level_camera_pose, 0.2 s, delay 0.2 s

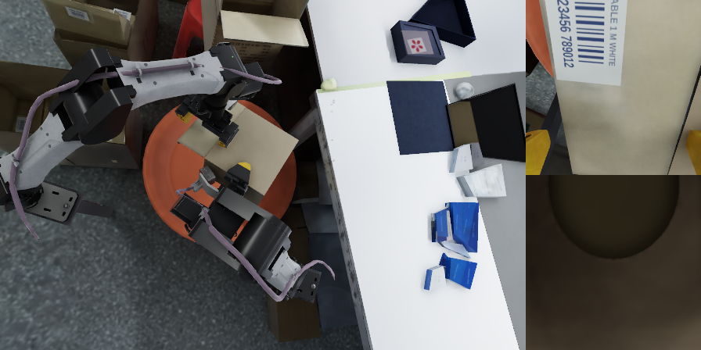R 130 815 149, 52 24 82, -1 -96 29, 85. L 23 781 256, -12 96 -24, 84 -2 -53, 93. Camera 810, 22 96 18, 98 -22 0
R532704287552524582499404529085 L506695314488596476584498447093

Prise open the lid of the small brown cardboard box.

R533704287552524582499404529079 L503689315491597478583496445094
